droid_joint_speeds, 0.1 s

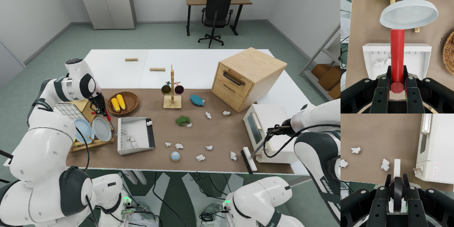R joints 16 -78 -18 -146 -19 90 3, 241 -459 358, 35 3 -94, 9 -100 0, 20. L joints 16 -28 -10 -124 -4 96 -94, 401 426 306, 0 0 -100, 97 24 0, 20. Camera -129 9 965, 63 3 -78, 3 -100 -2

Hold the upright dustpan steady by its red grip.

[0.00, -0.05, -0.02, -0.10, -0.03, 0.01, 0.01, 1.00, 0.00, 0.00, 0.00, 0.00, 0.00, 0.00, 0.00, 1.00]
